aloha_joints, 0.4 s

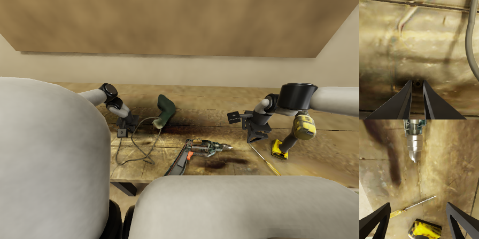R joints -63 81 -72 -137 4 51 -61, 365 -236 132, -1 1 -100, 99 -13 -2, 71. L joints -47 51 -49 -75 -73 -69 -35, 474 321 15, -2 1 -100, -6 100 1, 15. Torso joints 702. Base. Camera 62 61 535, 69 -1 -72, 0 -100 1
[-0.827, 0.899, -0.850, -1.301, -1.281, -1.205, -0.610, 0.16, -1.105, 1.417, -1.259, -2.383, 0.077, 0.888, -1.059, 0.79, 0.702, 0.000, 0.000, 0.000]

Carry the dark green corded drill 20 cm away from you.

[-0.833, 0.903, -0.857, -1.312, -1.259, -1.200, -0.618, 0.30, -1.105, 1.417, -1.259, -2.383, 0.077, 0.888, -1.059, 0.80, 0.702, 0.000, 0.000, 0.000]
